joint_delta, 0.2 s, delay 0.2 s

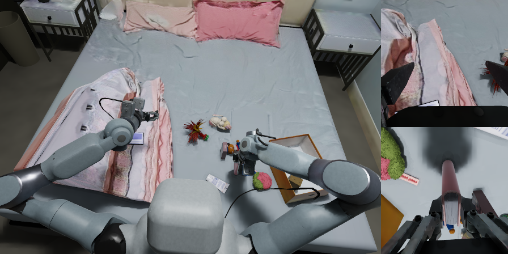R joints -90 -55 49 121 -6 23 -36, 426 -225 78, 27 -1 -96, 4 100 0, 22. L joints 112 21 -100 -123 -139 30 -56, 551 226 286, 82 -8 -57, -11 -99 -1, 101. Camera -95 -9 1115, 56 3 -83, 8 -100 2

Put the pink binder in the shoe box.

R605497488475602570439478
